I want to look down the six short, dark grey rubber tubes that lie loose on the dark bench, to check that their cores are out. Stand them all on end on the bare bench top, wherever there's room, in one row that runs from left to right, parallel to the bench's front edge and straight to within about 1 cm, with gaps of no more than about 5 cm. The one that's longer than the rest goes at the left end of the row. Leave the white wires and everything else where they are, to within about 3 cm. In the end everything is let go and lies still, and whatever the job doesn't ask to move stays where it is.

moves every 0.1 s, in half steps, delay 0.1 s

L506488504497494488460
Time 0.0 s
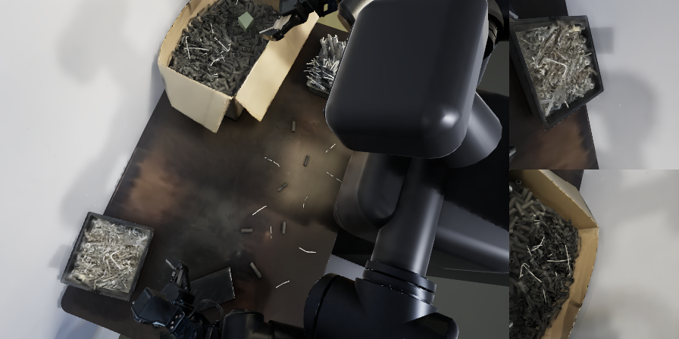C576 R500671390420559509510498600107e601665341 L437700235432556548559503581107e556663201

L511474506493490475460
L523466527491490475460e454508489
L535478541492490477460e460510498
L552502549495494478460
L551512548495494483471
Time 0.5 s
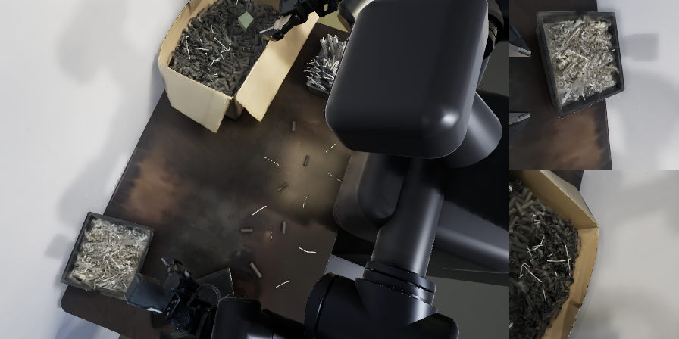C576 R500671390420559509510498600107e601665341 L444698239442573537551496586048e550665201

L552522545497494482487
L553524547497494482500
L551528543496492480500
L552532545499494487500
L532520528501498493500
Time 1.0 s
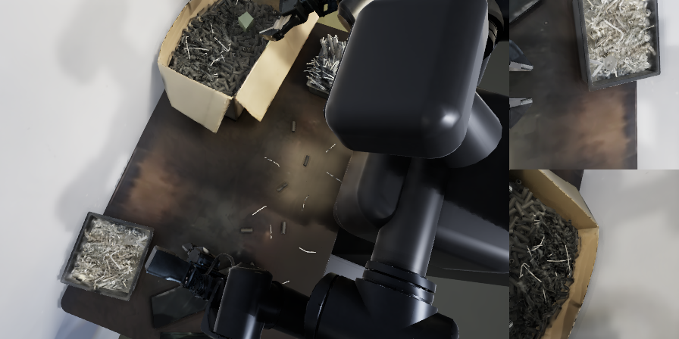C576 R500671390420559509510498600107e601665341 L457705249452583530544493590028e551667210

L516508511e503498492
Le496498486
L498500490
hold
hold
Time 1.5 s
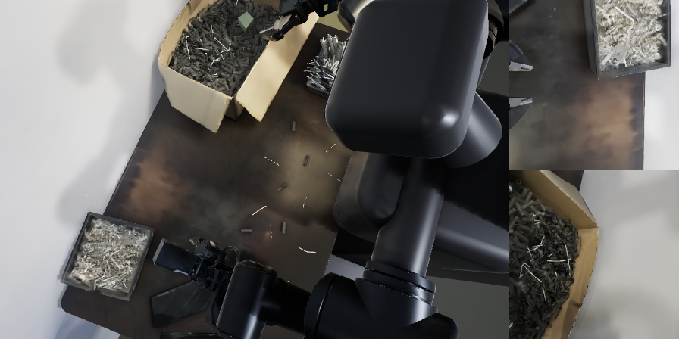C576 R500671390420559509510498600107e601665341 L460707251454583530543491590028e553667211

hold
hold
hold
hold
hold
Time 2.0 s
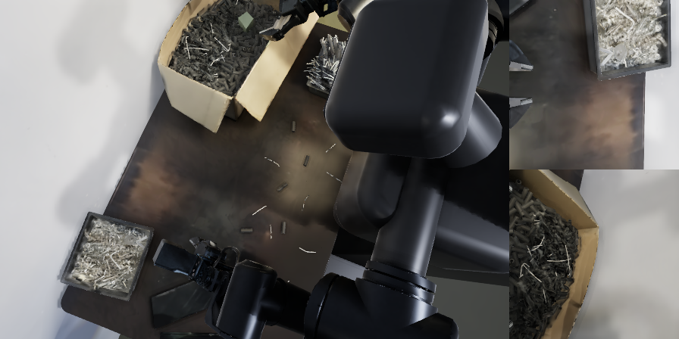C576 R500671390420559509510498600107e601665341 L460707251454583531543491590028e553667211

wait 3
L525514513496496491500
L549528527497492488500
L541520528497494484500
L522508515497498488500e454498439
L529516518493494483500e451500443
L545526513490490478500e465502465
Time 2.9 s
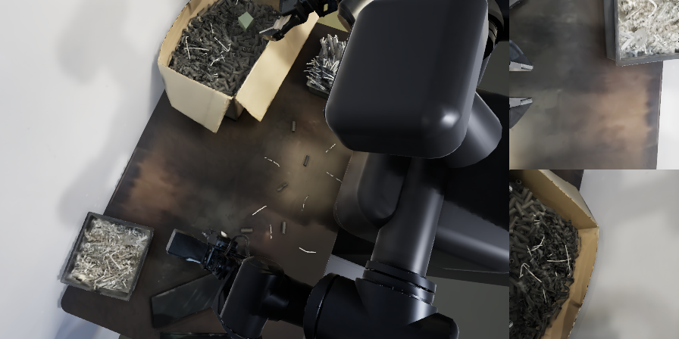C576 R500671390420559509510498600107e601665341 L468711256458586528540490591028e556667213

L553526516492490477500e484502489
L558530518491488475500e491504508
L553534521491486475500
L540532522495488474500
L532524523496490476500e482510529
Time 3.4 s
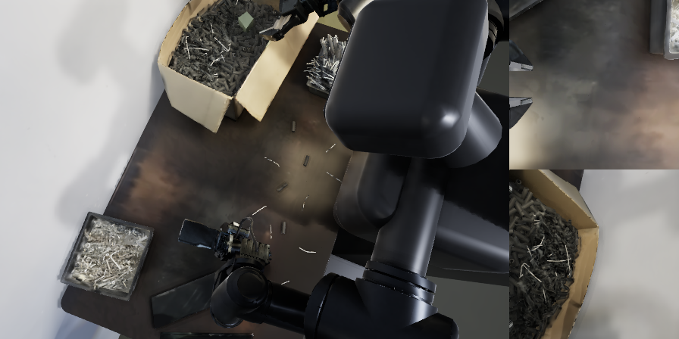C576 R500671390420559509510498600107e601665341 L479718260473595518530490595028e552668212

L522522515495490478500
L521518517497490477500
L515516513496488476500e444496426
L513516510494490476500e409480361
L517518495488496477500
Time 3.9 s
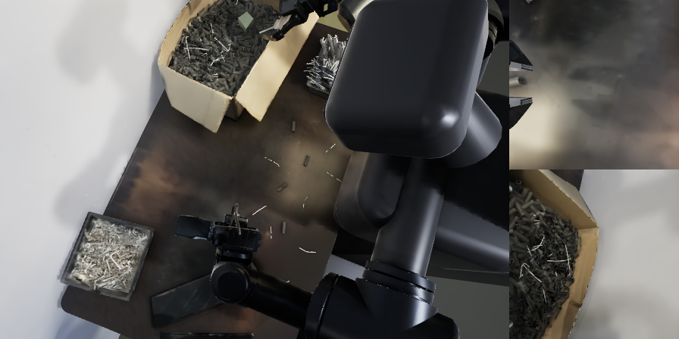C576 R500671390420559509510498600107e601665341 L484722264492599514516488598028e544668211

L520516500489496479500
L512512502491494480500e407468442
L509510500491494480500e413470459
L504510498491492480500
L505510502491492480500
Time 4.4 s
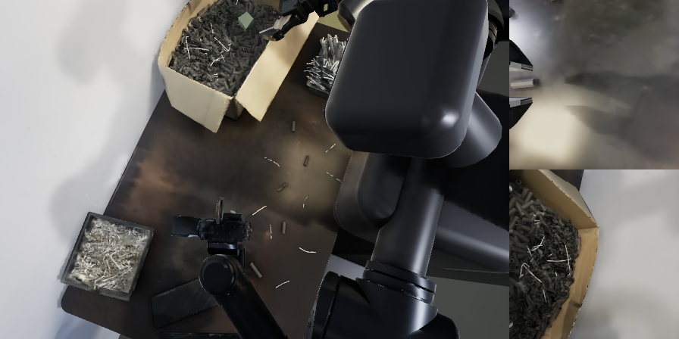C576 R500671390420559509510498600107e601665341 L488725264511599506506493600028e522661191

L505510502493492479500e437480495
L503510501493492479500
L502510499491490480500
L503510501490490478500e450484506
L499508498494496487500e464488503
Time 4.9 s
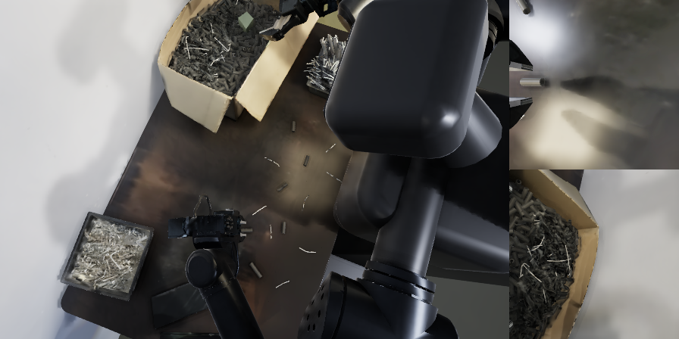C576 R500671390420559509510498600107e601665341 L491727264531595502496499600028e511658191

L493504499
hold
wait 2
L500506500
L500512500
L501510497
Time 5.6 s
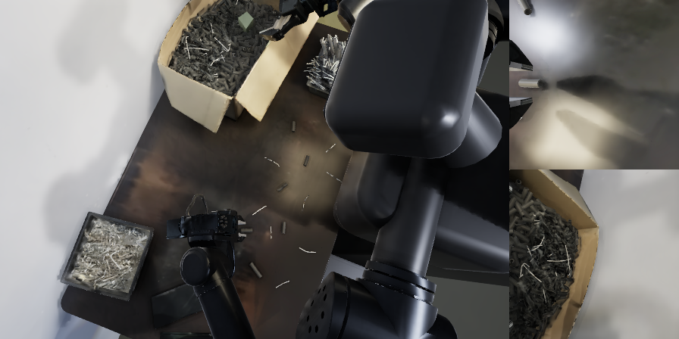C576 R500671390420559509510498600107e601665341 L490728264534594501496501600028e506656191

L502510499e470480491
L502512499501502502500e463474490
L497508493
L500506500
L503510501
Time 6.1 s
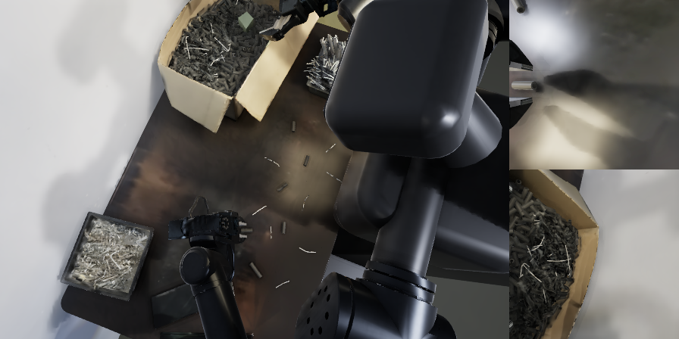C576 R500671390420559509510498600107e601665341 L491730263534594501496500600028e502653190

L504510500e478486499
L507508501e472482497
L501504497
L504504500
L505504502
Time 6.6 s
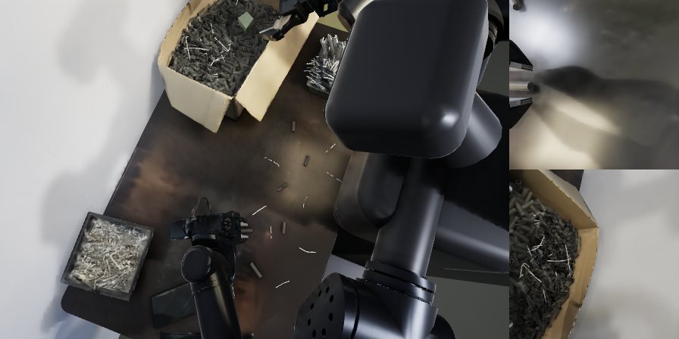C576 R500671390420559509510498600107e601665341 L492732263534594501496501600028e499651189

L507506501e485490500
L507506501e482488499
L504504498
L504504500
L507506501
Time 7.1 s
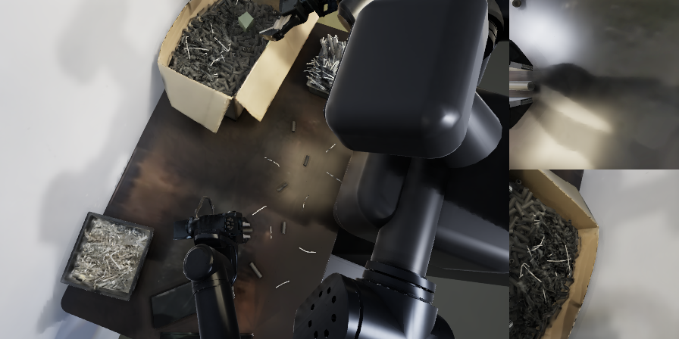C576 R500671390420559509510498600107e601665341 L493734263534594501496500600027e497649189

L507506501
L509506500e487492501
L508506503e486490502
L504504498
L500500500
